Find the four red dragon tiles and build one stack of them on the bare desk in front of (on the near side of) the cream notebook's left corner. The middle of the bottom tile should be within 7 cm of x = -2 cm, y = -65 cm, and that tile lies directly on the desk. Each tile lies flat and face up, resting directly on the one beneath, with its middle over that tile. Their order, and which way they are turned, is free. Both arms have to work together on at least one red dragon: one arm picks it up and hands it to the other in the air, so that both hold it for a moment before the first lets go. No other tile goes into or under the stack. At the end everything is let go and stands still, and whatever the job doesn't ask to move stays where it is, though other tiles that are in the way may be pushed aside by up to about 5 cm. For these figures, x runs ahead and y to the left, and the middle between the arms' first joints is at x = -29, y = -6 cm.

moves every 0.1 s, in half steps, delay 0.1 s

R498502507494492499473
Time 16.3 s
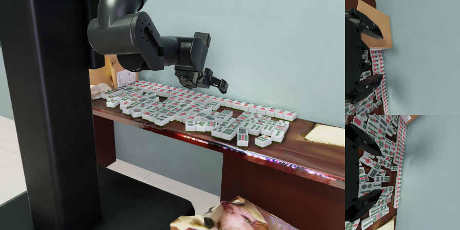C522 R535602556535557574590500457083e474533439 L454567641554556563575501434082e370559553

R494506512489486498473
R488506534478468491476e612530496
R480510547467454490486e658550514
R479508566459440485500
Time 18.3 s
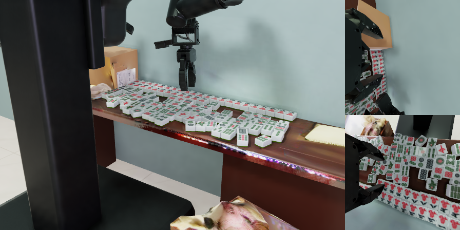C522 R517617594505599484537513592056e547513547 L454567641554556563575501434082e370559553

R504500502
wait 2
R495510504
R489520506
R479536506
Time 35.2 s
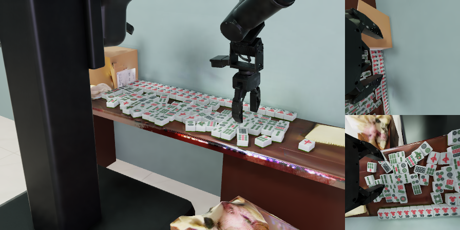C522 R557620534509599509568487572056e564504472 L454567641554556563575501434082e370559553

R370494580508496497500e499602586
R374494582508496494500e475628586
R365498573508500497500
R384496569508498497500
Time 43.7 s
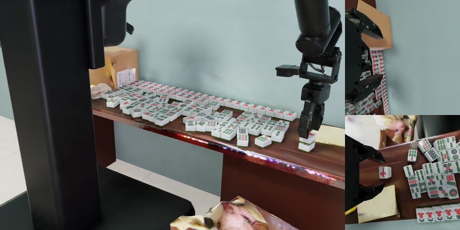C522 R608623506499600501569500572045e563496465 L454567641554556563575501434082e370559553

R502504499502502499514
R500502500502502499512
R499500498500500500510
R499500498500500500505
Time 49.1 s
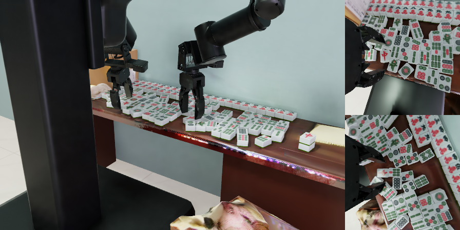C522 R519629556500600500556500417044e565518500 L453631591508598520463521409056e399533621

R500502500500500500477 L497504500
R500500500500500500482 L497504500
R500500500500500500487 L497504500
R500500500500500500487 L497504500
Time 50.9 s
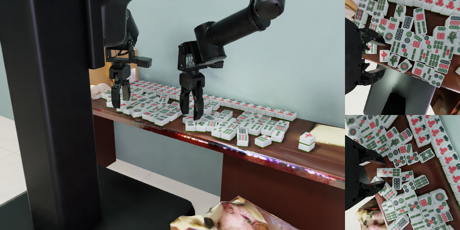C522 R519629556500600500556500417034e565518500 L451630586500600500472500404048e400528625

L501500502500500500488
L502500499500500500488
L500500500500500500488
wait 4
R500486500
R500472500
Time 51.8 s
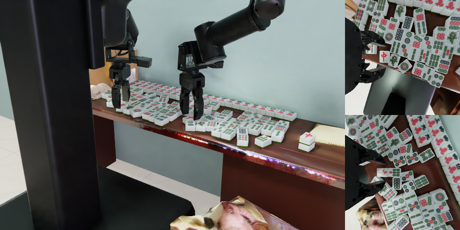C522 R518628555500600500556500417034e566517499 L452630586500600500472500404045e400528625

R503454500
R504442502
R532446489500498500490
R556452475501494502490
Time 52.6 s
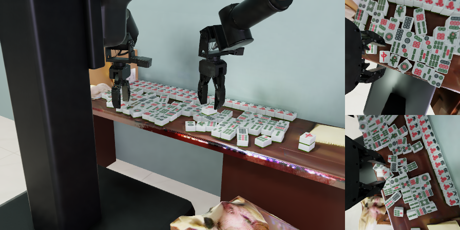C522 R541614542500600500563500422034e567502478 L451630586500600500472500404045e400528625

R636494431502492499490
R639494432502492499490
R637492430499492498490
R639490436500492497490
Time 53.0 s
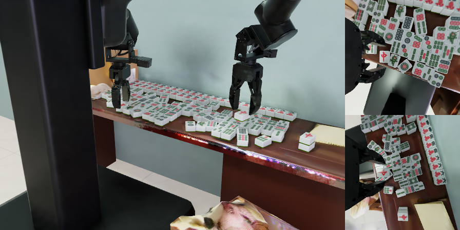C522 R567613528499600500569501428034e564496467 L451630586500600500472500404045e400528625

R624490442500494497490
R609490449500496497490
R573492468
R547494480
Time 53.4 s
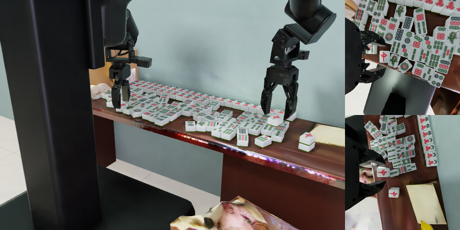C522 R588612517500600500572500431034e564495466 L451630586500600500472500404045e400528625

R521496494
R510496500
R504498505
R504498505
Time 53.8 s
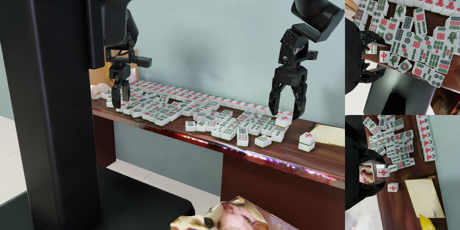C522 R590612515500600500572501430034e564495466 L451630586500600500472500404045e400528625

R504498505
R502498503
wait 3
R512500496 L500488500
R523500490500498500490 L500476500
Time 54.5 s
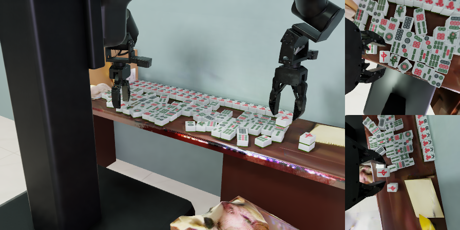C522 R591612516500600501572501431034e564495466 L451629586499600500472500404045e400528625

R548502474 L506458501
R568502464 L507448502
R570504463 L532446499500492497490
R557506473 L554448495502484499490
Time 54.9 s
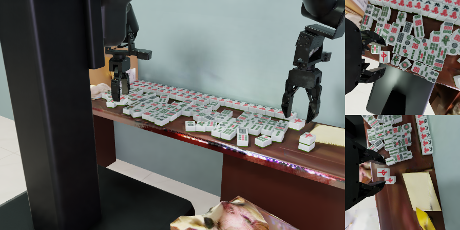C522 R601612510500600501573501432034e565495468 L452621586499600500473500404045e402525626

R536512481 L588458487500476500490
R522518486 L606466486500472500490
R508518491 L618472484500468497490
R500516493 L622474484502466499490
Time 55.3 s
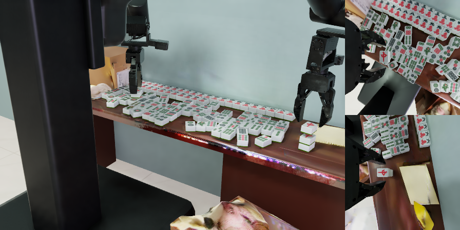C522 R609615508500600501573501431034e566497471 L472612582499600500494499400045e416523626

R498512494 L608478487502468499490
R498510497 L593482488502474499490
R498506497499500498514 L561490492500482500490
R498504497499500498512 L541492492500490500490
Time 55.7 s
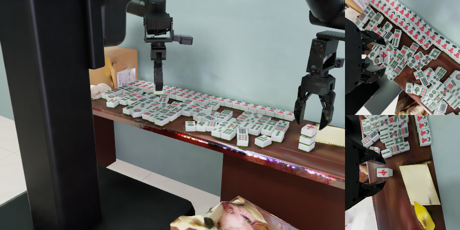C522 R609616507501600501573500431034e566497472 L491609579500600500513500401045e428522622

R495504496498500501510 L517496500
R498504497498500501505 L507496500
R498504497
R498502497
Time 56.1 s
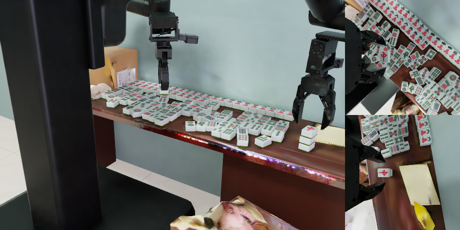C522 R609617507501600501573500431045e566497472 L493609579499600500515500401045e431522621

hold
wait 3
R500486500500500500506
R500472500500500500506
R490460510506496498505
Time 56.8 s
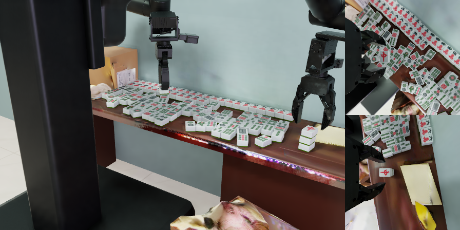C522 R608615506500600499572499431049e565496469 L493608579499600500515500401045e431522621

R473458518510494497500
R439468528518486494500
R415480541527480492500
R385492543531476492500
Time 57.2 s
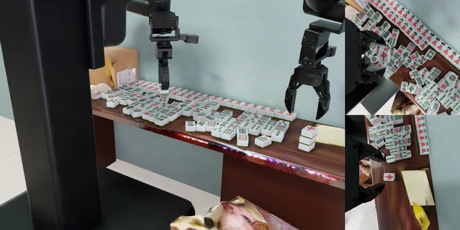C522 R601608510504599509577503436051e561492460 L493608579499600500515500401045e431522621

R373500544533474490500
R362504546532472493500
R359504545534472495500e465464464
R361504544535474494500e477468480
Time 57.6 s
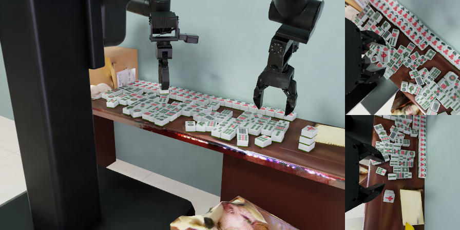C522 R575608521509592537589510455051e550485446 L493608579499600500515500401045e431522621

R357506536532474493500
R359506535532474493500
R363504537534476495500
R363506537532476496500
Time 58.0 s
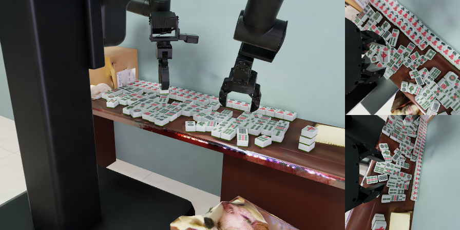C522 R549608530506579561597511476051e550486446 L493608579499600500515500401045e431522621

R365508533531476494500
R371508534532476493500e553576568
R372510533530476493500
R375510540528476494500
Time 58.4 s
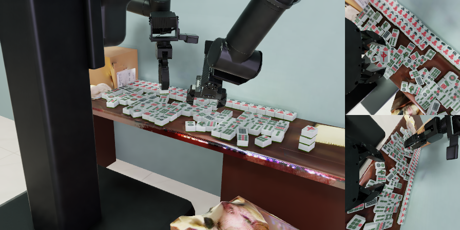C522 R522608539498562579600507497051e558500458 L493608579499600500515500401045e431522621

R381508551528476494500
R393506574525480494500
R404504592522482493500e489590566
R435498601516488495500e487562547
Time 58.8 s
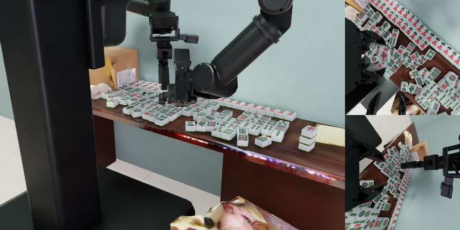C522 R499609554488547588599501513051e561519475 L493608579499600500515500401045e431522621

R469500598508496497500
R486496575
R494492552
R498496524
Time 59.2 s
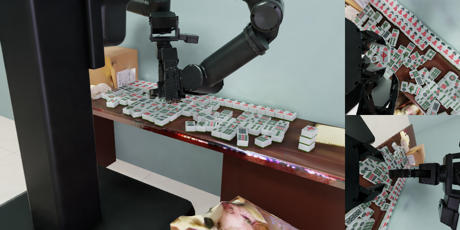C522 R495610568487545589599499515051e560526482 L493608579499600500515500401045e431522621

R498494511
R500496503
R500496503
R500496503
R501496504
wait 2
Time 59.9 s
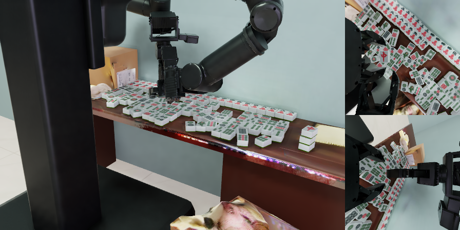C522 R494610569487544589599499515051e560527483 L493608579499600500515500401045e431522621

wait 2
R498500511
R497500522
R493498538
R493498545501500502500
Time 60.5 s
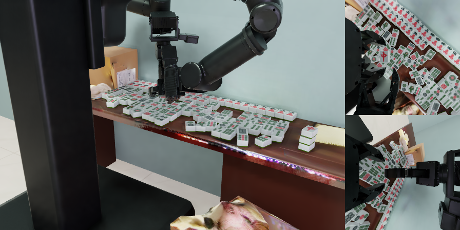C522 R494610573487544589599499515051e560527485 L493608579499600500515500401045e431522621

R496498538
R499502528
R500502517
R500500513
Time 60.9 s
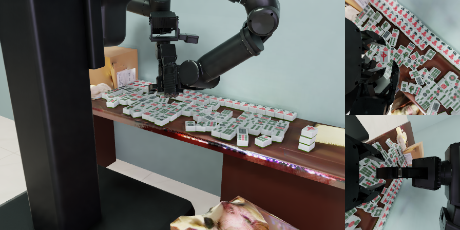C522 R493609580487543589599500515051e559529489 L493608579499600500515500401045e431522621

R499502508
R498502507
R500502503500500500469
R501502502500502500469
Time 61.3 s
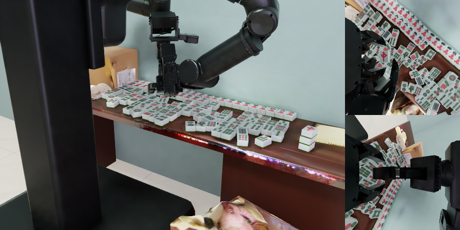C522 R493609581487543589599500515045e559529490 L493608579499600500515500401045e431522621

R501502502500500500476
R500502500500500500487
R499502498500500500487
R499500498500500500487
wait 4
L502500499499500498514
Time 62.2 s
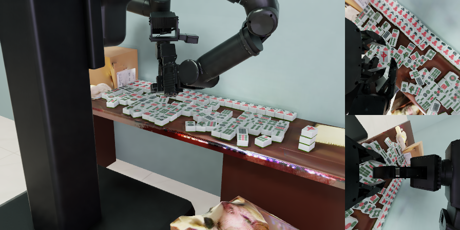C522 R493609581487543589599500515034e559529490 L493609580499600500515500401045e431522621

L502500499499500498512
L500500500500500500509
hold
hold
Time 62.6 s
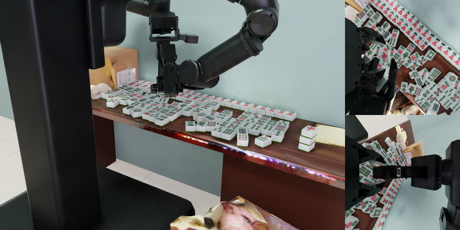C522 R493610580487544589599500514034e559529490 L493609580499600500516500401054e431522621

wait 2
L500484497
L500470497
L498444501
L493428510
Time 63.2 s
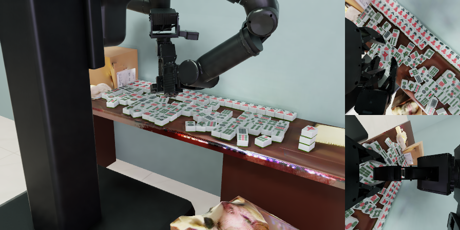C522 R493609580487544589599500515034e559529489 L493602578499600499515499401055e430518623

R512500493500504500490 L468434531e471436539
R524500485500506500490 L442448546e445432546
R551502462499514498490 L421466564
R571502445499522498490 L417478559
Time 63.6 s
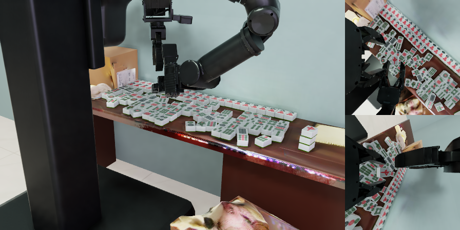C522 R496609579490543590599500512034e559528487 L486591584500600499515499401055e424510629

R592504426498528501490 L435488543
R604504415498530501490 L457492529e459468515
R615510407496532498490e494464425 L479496516e484468509
R612508409497530500490e491466432 L489502516
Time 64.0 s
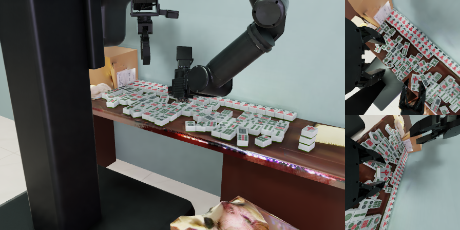C522 R518608562509543590599501489034e560522475 L475588591500600499515499401055e413504633

R615504410499532498490 L493504508
R615504410499532498490 L494504505
R612504409497530500490 L494504505
R613506408496532498490 L494504505e501482502
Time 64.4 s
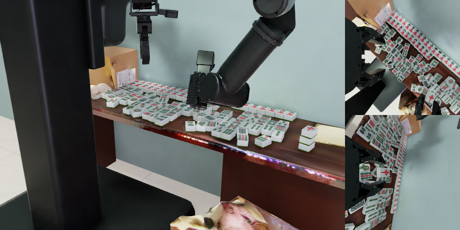C522 R541608545529543586594502467034e558516465 L475588591500600499515499401055e412502633

R613504408498532497490 L496502505e502480503
R613504408499532498490 L499500506
R614504405496532498490
R611502408496530498490e491484474
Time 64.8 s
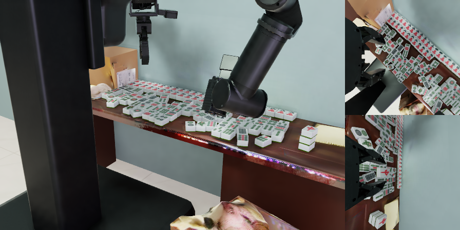C522 R564608527549543576584501446034e557513461 L474589592500600500515500401055e413501633

R596500418499526498490e490488477
R585498429499522498490
R557500453499514498490
R537498470499508498490
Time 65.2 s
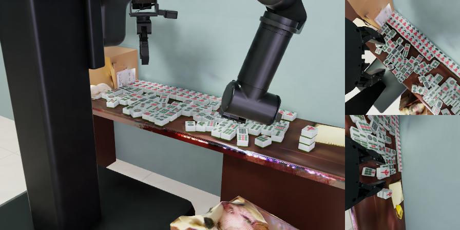C522 R581608513560544567574501433034e556511458 L474589592500600500515500401055e413500633

R515500484
R507500492 Le501490502
R504500495 Le501490502
R504500495
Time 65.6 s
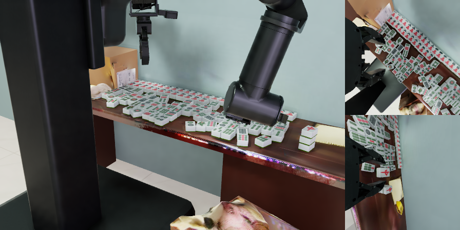C522 R582608512561544566574501432034e556511458 L474589592500600500515500401055e413500634

R504500495
R504500495
R504500495
R503500498
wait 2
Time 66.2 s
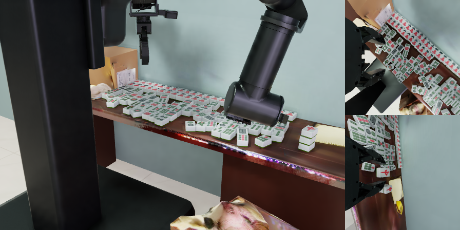C522 R582608512561544566574500432034e556510458 L474589592500600500515500401055e413499634

hold
R516500495
R531500494
R566498491500502497490
R593498488
R595496487
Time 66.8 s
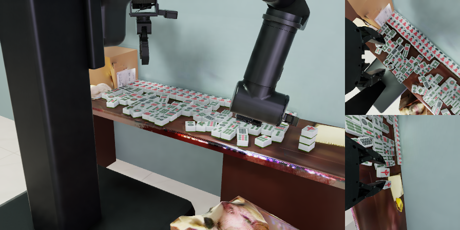C522 R595609508562544565572500431034e557509458 L474589592500600500515500401055e413499634

R583500491
R555508497
R536512501
R514518505
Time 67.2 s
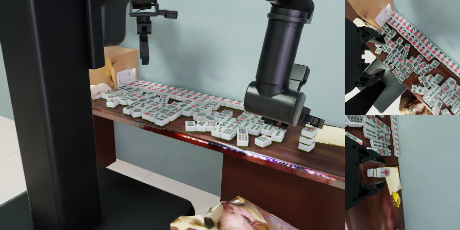C522 R608611506562544565572499431034e557509458 L474589592500600500515500401055e413499634

R504514505
R498510504
R498506504
R500502503501500502514
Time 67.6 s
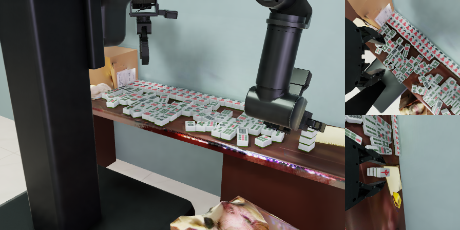C522 R609613506562544565572499431034e557511459 L474589592500600500515500401055e413499634

R498502504501500502512
R497502502500500500510
R497502502
R495502504
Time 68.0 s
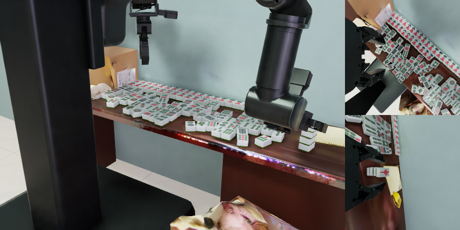C522 R609613506562544565572499431044e557511459 L474589592500600500515500401055e413499634

hold
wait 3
R495486494
R489474488
R481448474
